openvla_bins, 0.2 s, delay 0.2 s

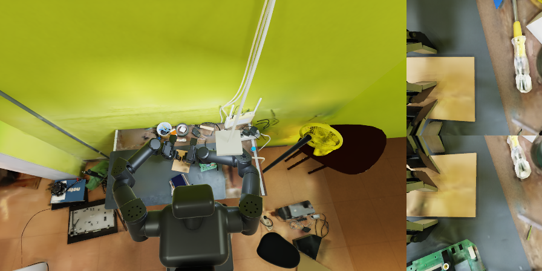R -110 189 1371, -18 37 91, 97 23 10, 50. L -201 174 1377, 16 42 89, 97 9 -22, 49. Camera 1352, 1 -40 -92

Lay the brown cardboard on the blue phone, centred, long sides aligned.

128 128 128 128 128 128 90 128 128 128 128 129 127 92
